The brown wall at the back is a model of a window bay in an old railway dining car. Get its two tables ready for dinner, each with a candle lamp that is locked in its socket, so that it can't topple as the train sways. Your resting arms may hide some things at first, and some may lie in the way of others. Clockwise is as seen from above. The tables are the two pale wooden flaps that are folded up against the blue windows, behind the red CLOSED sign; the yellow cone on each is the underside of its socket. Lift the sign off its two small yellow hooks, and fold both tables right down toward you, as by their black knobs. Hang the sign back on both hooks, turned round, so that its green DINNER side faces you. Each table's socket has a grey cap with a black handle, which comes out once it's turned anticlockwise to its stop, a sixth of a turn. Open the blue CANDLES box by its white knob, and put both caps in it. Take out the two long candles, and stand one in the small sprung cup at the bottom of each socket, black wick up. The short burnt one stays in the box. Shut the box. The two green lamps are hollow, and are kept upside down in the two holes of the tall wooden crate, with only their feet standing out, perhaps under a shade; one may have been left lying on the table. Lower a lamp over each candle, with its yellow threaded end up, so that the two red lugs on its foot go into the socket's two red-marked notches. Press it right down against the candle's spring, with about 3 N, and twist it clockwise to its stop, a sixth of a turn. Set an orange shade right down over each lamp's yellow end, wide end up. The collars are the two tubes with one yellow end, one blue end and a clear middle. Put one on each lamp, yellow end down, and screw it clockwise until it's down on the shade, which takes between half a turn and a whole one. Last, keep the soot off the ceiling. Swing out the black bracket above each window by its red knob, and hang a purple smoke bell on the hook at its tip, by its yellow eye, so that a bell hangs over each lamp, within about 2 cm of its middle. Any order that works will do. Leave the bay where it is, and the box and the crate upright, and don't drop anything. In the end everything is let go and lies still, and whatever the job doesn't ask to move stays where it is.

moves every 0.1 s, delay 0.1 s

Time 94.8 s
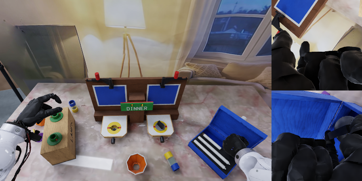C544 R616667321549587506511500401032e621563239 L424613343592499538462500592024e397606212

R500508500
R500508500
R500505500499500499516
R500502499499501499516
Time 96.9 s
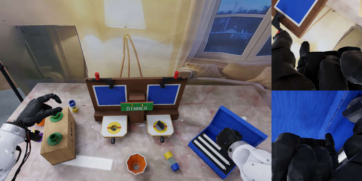C544 R605659324548587505514498401042e621561239 L424613343592499538462500592024e397606212

R463487514502495502500
R462488514502494502500
R462488514502494503500
R462488514502494503500
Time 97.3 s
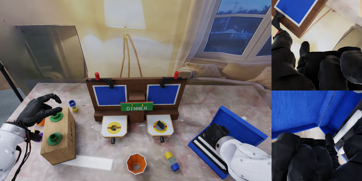C544 R591656328545589509520499402042e620562243 L424613343592499538462500592024e397606212

R462488514501494503500e495507512
R475491511501496502500e497506506
R475492510502496502505
R470493510501495502505
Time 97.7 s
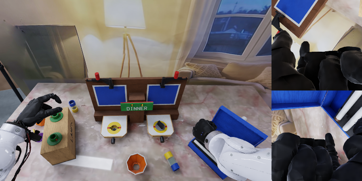C544 R580654332542590511526500404043e618564248 L424613343592499538462500592024e397606212

R462490513501494502500
R476491511501497501500
R475490511502496502500
R469490512501495502500
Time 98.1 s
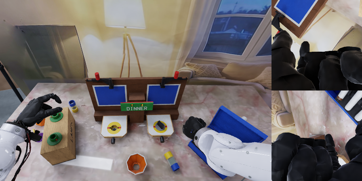C544 R569653334540591513532500405047e616565253 L424613343592499538462500592024e397606212

R462489513501495503500
R476490511502497502500
R477490510502497502500
R470489511501496502500e492507511
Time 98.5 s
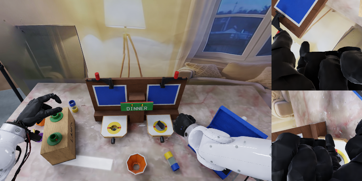C544 R558651337537592515537500407047e613567259 L424613343592499538462500592024e397606212

R461486514501494503500e489509515
R477491510502497502500
R478493510501497502500
R471495511500496502500
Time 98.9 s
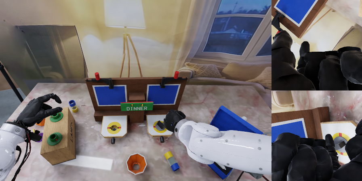C544 R547648340534593516542501409047e610569264 L424613343592499538462500592024e397606212

R465493513501495502500
R477493511501497502500
R482496510501497501500
R483499511501497501500
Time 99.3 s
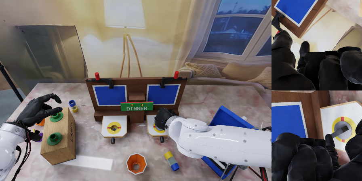C544 R537648343532593517547500412047e605571269 L424613343592499538462500592024e397606212

R482499510500497501500
R486499508
R488498507501499501500
R490498506501499501500
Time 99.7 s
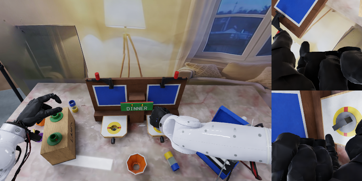C544 R532650345531594517550499413047e602572273 L424613343592499538462500592024e397606212

R492498506500499501500
R491498506
R491497507501499501500
R491497506501498501500
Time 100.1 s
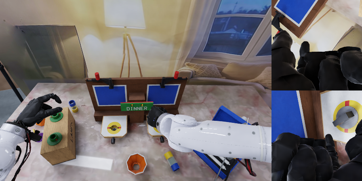C544 R529650347531594516551498414047e600572275 L424613343592499538462500592024e397606212

R495497505
R497496504
R498496504
R498496503
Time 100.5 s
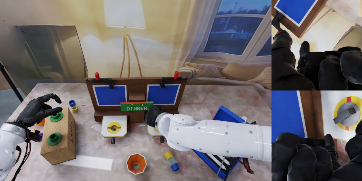C544 R528651347530594517552499415047e599573275 L424613343592499538462500592024e397606212

R498496503
R498496503
R498496503
R499497502
R499498501
hold
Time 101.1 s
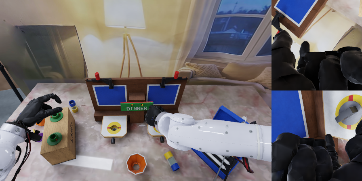C544 R527650348530594517552499415047e599573275 L424613343592499538462500592024e397606212

hold
R505508504500498501500
R508515506500497501500
R513519505499498499500
R509513501
R507510501
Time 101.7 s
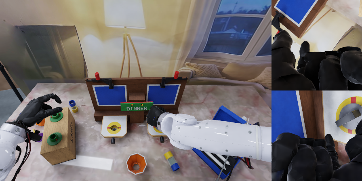C544 R529654350528594519555500417047e599574275 L424613343592499538462500592024e397606212

R506510501
R506511501
R505510501
R503508500
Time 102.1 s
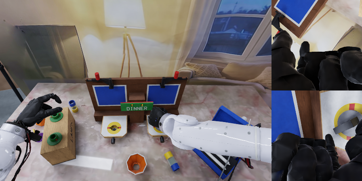C544 R531657351528594519555500417047e599575275 L424613343592499538462500592024e397606212

R503508500
R503509500
R504508500
R503506499500500500460
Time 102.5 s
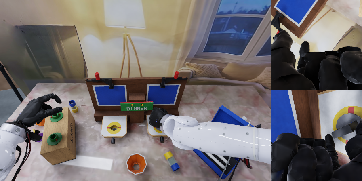C544 R532659352528594519555500417047e598575275 L424613343592499538462500592024e397606212

R501503499500500500460
R501501500500500500467
R501501500500500499468
R501501500500500499468
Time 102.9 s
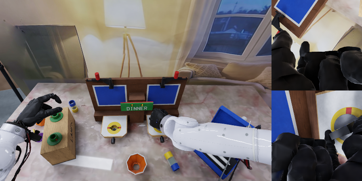C544 R532660351528594519556500417035e598576275 L424613343592499538462500592024e397606212

hold
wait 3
R500500500500494500490
R500500500500489500490
R500500500500488500490
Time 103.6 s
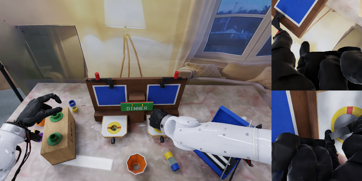C544 R532660351527594520560500420035e599575274 L424613343592499538462500592024e397606212

R500500500500489500490
R501500500500489500490
R501500500500489500490
R501500500500489500490
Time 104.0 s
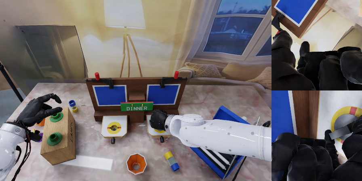C544 R531660351523594525573500432035e600573274 L424613343592499538462500592024e397606212

R501500500500489500490
R501500501500490500490
R501500501500490500490
R501500501500489500490
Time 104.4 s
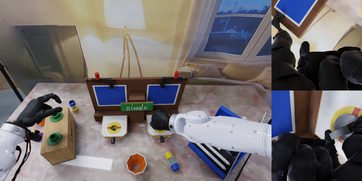C544 R531660351519594528583500444035e601572274 L424613343592499538462500592024e397606212

R501500501500489500490
R501500501500490500490
R501500501500490500490
R500500501500489500490
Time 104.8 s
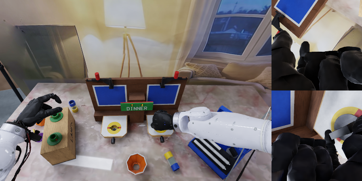C544 R531660351514594531591500459035e600571275 L424613343592499538462500592024e397606212

R500500501500489500490
R501500501500489500490
R501500501500489499490
R500500501500490499490
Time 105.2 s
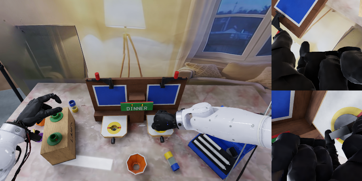C544 R531660351508594532597501475035e598570277 L424613343592499538462500592024e397606212

R500500501500490500490e495504503
R500500501500489500490e494505503
R500499502500490501490
R500499502500490500490
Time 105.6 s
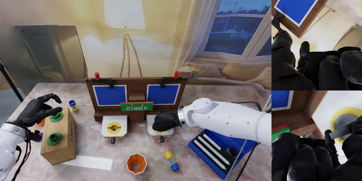C544 R531660351503594533600500491035e596571279 L424613343592499538462500592024e397606212

R500500501501490500490
R500500501501489500490
R500500501500489500490
R500500502500494500490
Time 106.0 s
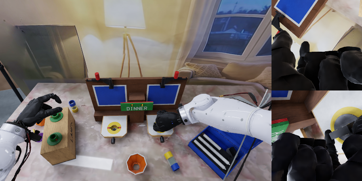C544 R531660351497594533600501507035e592571281 L424613343592499538462500592024e397606212

R500500502
R500500502501503500490
R500500502501506500490
R500499501500504500490
